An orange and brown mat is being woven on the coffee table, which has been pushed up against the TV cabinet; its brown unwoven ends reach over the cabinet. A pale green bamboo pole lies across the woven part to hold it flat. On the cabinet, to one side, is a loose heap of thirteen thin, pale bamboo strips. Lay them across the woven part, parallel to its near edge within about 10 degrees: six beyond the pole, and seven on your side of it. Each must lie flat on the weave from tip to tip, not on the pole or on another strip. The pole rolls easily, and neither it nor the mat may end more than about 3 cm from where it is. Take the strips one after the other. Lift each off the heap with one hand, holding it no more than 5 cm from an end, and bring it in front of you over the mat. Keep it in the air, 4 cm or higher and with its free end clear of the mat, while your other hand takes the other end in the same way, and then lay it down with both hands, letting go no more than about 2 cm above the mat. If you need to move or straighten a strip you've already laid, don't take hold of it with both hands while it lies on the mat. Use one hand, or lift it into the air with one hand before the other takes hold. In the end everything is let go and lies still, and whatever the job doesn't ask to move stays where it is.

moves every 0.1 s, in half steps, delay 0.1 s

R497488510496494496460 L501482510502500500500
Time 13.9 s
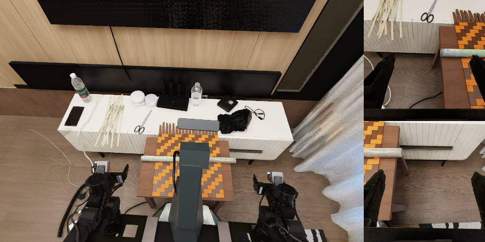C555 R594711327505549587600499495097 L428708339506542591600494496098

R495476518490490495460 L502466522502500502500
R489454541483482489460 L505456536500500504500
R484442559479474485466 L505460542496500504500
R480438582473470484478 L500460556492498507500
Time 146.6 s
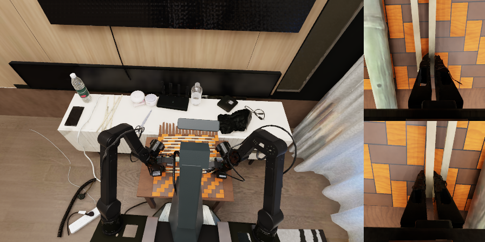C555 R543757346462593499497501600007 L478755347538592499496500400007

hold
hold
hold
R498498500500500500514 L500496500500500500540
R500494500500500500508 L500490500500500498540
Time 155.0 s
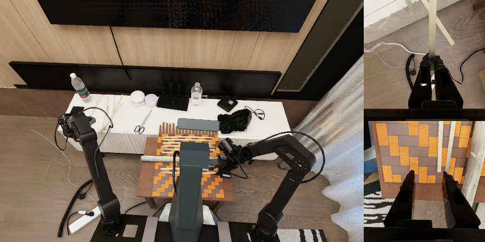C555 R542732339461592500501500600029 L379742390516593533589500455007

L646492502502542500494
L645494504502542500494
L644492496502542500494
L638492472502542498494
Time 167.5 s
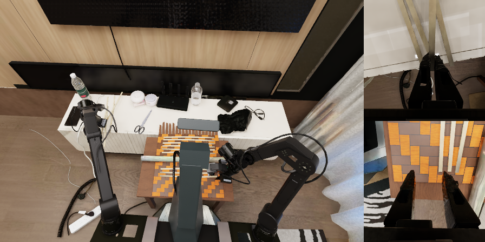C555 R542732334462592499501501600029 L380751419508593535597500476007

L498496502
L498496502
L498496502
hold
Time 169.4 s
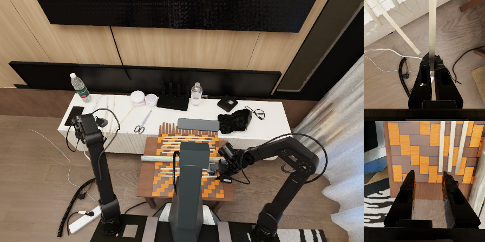C555 R542732334462592499501501600029 L395742387518593532586500449007

L634498493500544498494
L631498475502546498494
L623498447500546500494
L617498432500546500494
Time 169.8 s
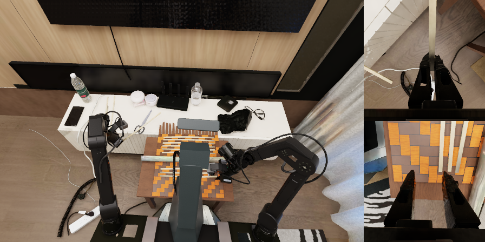C555 R542732334462592499501501600029 L420742385527593526567501426007

L613498420500544498494
L610498414500542498494
L606498406498542498494
L603498402500542498494
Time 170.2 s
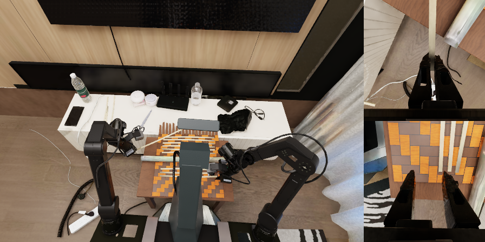C555 R542732334462592499501501600029 L441742370533593517543501410007

L601498399500540498494
L599498397498540498494
L593498401498538498494
L588498406500536498494
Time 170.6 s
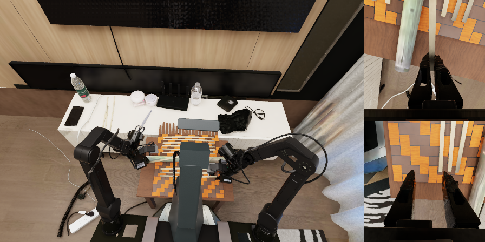C555 R542732334462592499501501600029 L459742352536593507518500402007

L574498419500530496494
L563498429500526496494
L544502449500518500494
L531502460498514500494
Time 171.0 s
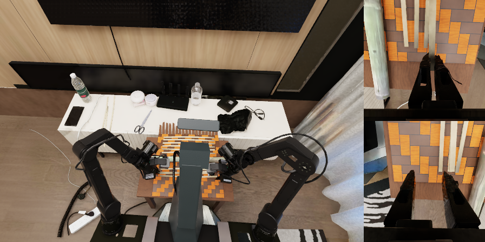C555 R542732334462592499501501600029 L473741338538593501501501400007

L516500477498508500494
L505500490
L500500496
hold
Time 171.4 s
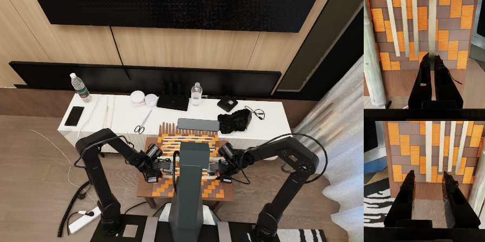C555 R542732334462592499501501600029 L476741335538593499496500400007

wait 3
R500516500502498500492
R500530502502496500492
R502550500498494500495
R504564498
R506558498
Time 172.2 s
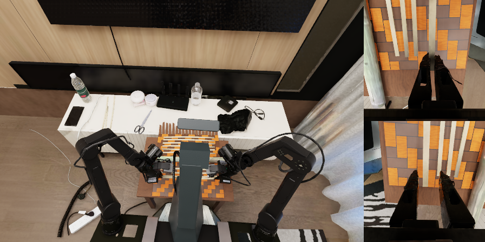C555 R541736334460592500498499600022 L476741335538593499496500400007

R506544496496498496500
R504524498
R502512498
R502504498
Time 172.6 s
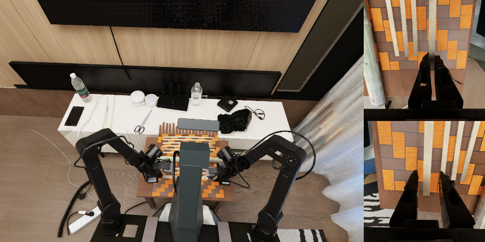C555 R542743334461592499497500600022 L476741335538593499496500400007

hold
hold
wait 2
R500502500500502500478
R500502500500502500478
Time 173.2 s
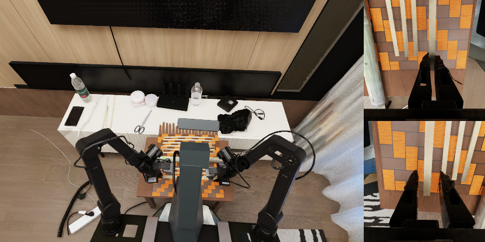C555 R542744334461592499497500600015 L476741335538593499496500400007

R500502500500500500491
R500500500500500500494
R500500500500500500494
R500500502500500500494
R500510504 L502512504
R501522508 L501524508
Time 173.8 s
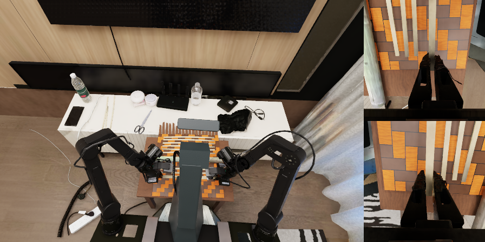C555 R542744334461592499497500600007 L476741335538593499497500400007

R499538508 L501546508500502498494
R498550506500500498494 L501560508
R498550502 L498558502
R498546498 L498550500
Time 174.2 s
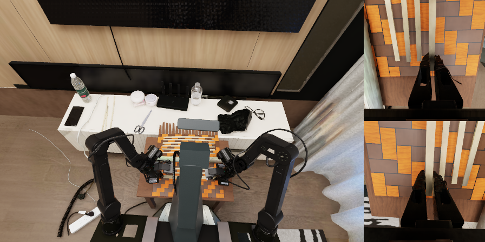C555 R542751336462592500498500600007 L476749337539592500496501400007

R498534500 L498534500
R498524500 L500524498
R498512500 L500512498
R498504498 L500506498
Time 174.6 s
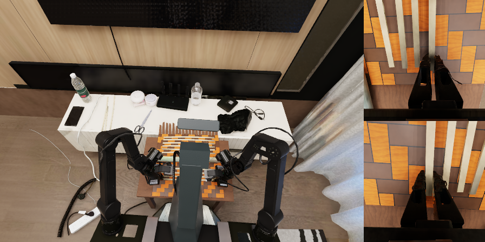C555 R542756336462593499498500600007 L476755336538592499496501400007

hold
hold
hold
R498496500500500500514 L500496500500500498540
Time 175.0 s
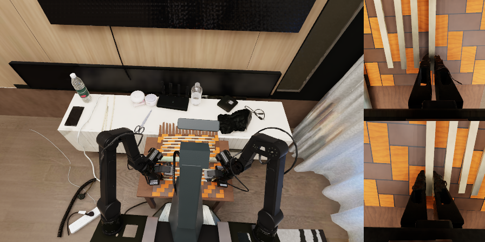C555 R542757336462593499498500600007 L476756336539592499496501400007

R498492500500500500508 L500492500500500498540
R498474502 L498474502500498500540
R498456504 L500456504500498500540
R495416508 L497422516504494498532
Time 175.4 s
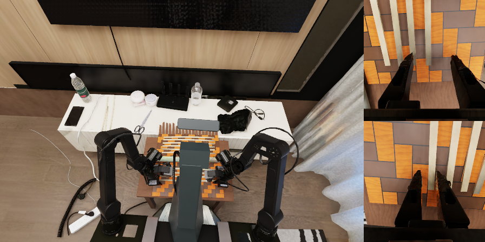C555 R543756335463593497497502600014 L475755335538592497495499400049

R495386508 L494396523504492496517
R492384497508504505500 L464410555505474488500
R491400481509506507500 L438438585507456481500
R492436469504502506500 L411468601507446485500
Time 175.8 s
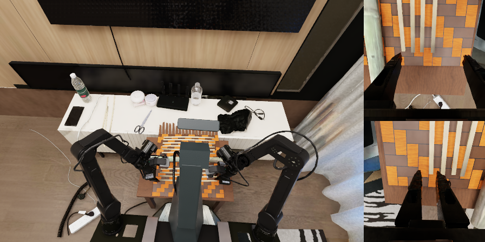C555 R543739333464593498500502600014 L471738340544590501505498400079

R494462470 L405476599507446485500
R497480484 L403480601509444487500
R499492492 L403482599509444489500
R502496498 L403484599511446489500
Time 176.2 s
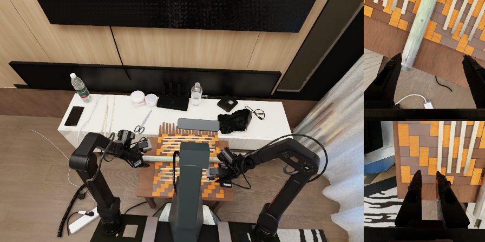C555 R542732329462592499500501600014 L457734356551584517534498406079

L403488599511446489500
L402492595511446489500
L402490595513448489500
L402490595513450491500
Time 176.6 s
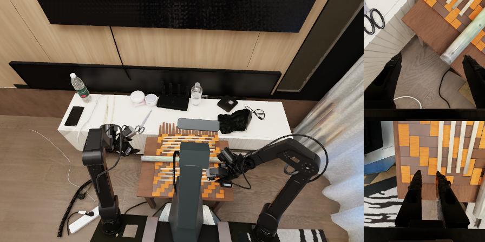C555 R542732329462592499500501600014 L440731374549577541565499424079

L402490595516450493500
L404490593518450495500
L404490591518450495500
L404490591518452495500
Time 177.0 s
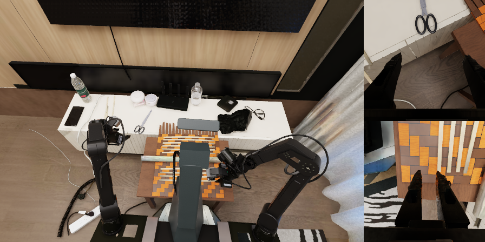C555 R542732329462592500500501600014 L420729395534568565589499455079

L406490593518452497500
L408490591518452499500
L414490586518456501500
L427490573516462501500
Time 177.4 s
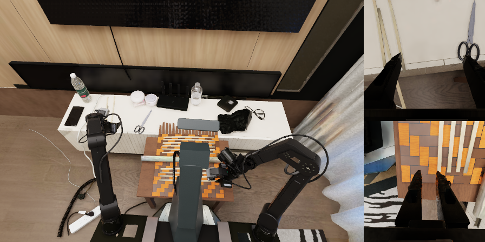C555 R542732329462592500500501600014 L404728410514560579599499483079

L438492563514468501500
L455492547512478501500
L468494536508484501500
L483494519504490500500
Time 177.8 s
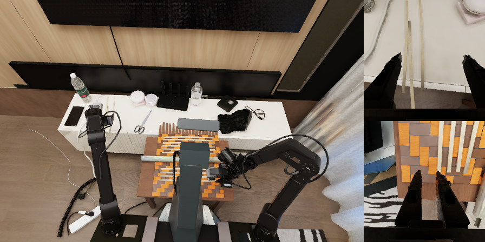C555 R542732329462592500500501600014 L391727422494552585600501507079

L495494508
L498496504
L498496502
L498498502
hold
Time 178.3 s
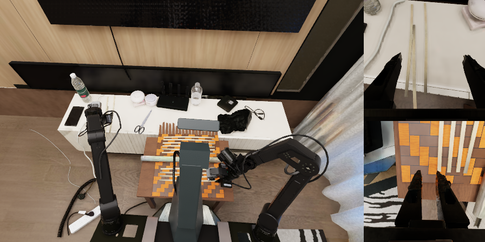C555 R542732329462592500500501600014 L389726424491551585600501510079

hold
hold
hold
hold
R500500500500502500515 L500508498492500499460
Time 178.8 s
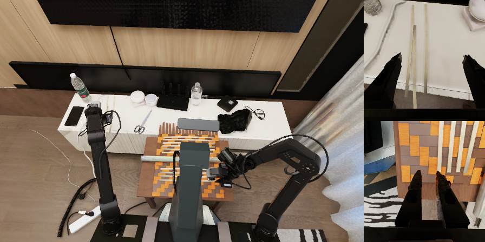C555 R542732329462592500500501600014 L389726424491551586599501510079

R500500500500502500515 L500516494486502499460
R500500500500500500509 L499530488472502498460
L499540484462502497473
L497552480452502495486
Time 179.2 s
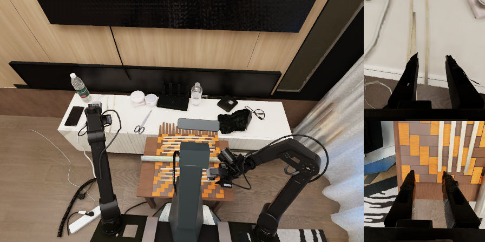C555 R542732329462593500501501600029 L389731422492563577599501510030

L496562478445504494495
L499566480445502494500
L499564484452502495500
L501566492468502496500
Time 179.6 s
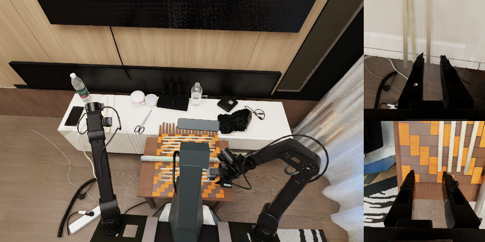C555 R542732329462593500501501600029 L388742418495585553600500509021

L500570494480502497500
L500568496490502499500
L502562496
L502542500
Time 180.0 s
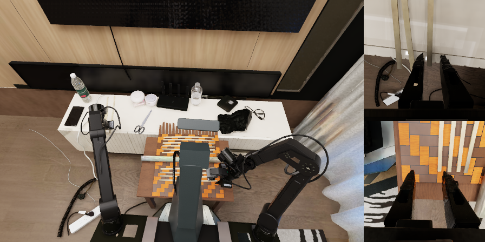C555 R542732329462593500501501600029 L388754416497593538600500508021

L502530498
L500516496
L500508496
L502504496
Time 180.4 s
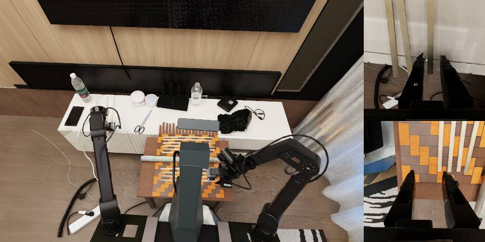C555 R542732329462593500501501600029 L388760417497592538600500507021

L502504496
L502504496
L502504496
L502504496
L502504496
L500504498
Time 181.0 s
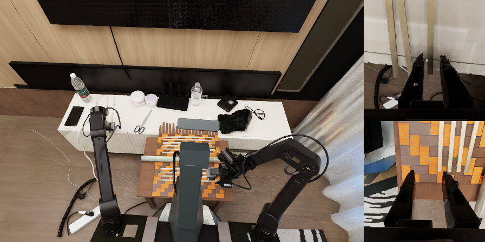C555 R542732329462593500501501600029 L388760417497592539600500507021

L500504498
L502504498
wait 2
L500502498498500500480
L500502498498500500480
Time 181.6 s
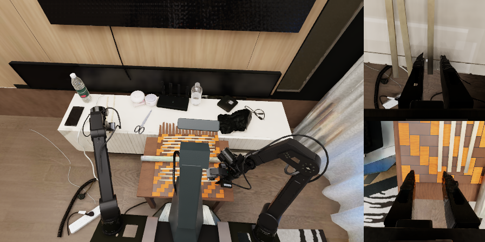C555 R542732329462593500501501600029 L388760417497592539600500507015

L498504498498500500491
L498502498500500500494
L498502498500500500494
L498502498500500500494
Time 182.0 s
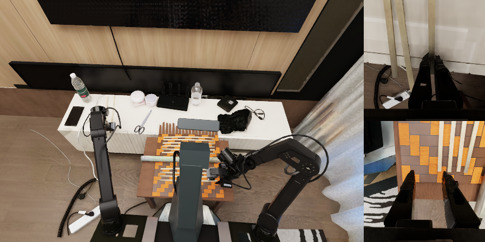C555 R542732329462593500501501600029 L388760417497592538600500507007

L498490498
L498476496
L501448488
L503420486
L501398462506504502494
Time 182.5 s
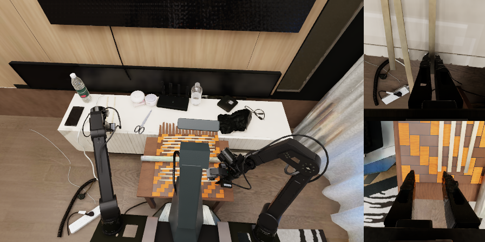C555 R542732329462593500501501600029 L389759414498594535600500508007

L502392438510506503494
L511424397506514502494
L519456374504522502494
L553478392502534500494
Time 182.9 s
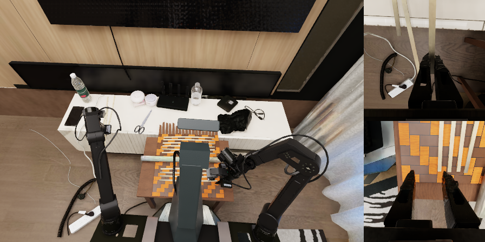C555 R542732329462593500501501600029 L391744402500593537600500501007

L583488420502546500494
L608486470506554500494
L618482500508556499494
L620484500506558500494
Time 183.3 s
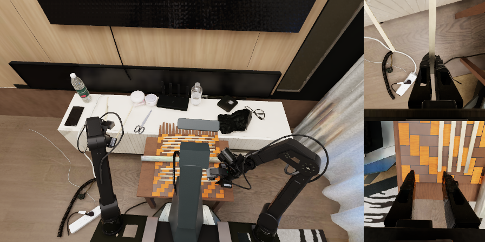C555 R542732329462593500501501600029 L407743384512593533595499468007

L617484486506558500494
L611486460506556500494
L606486442504556498494
L599486427504554498494
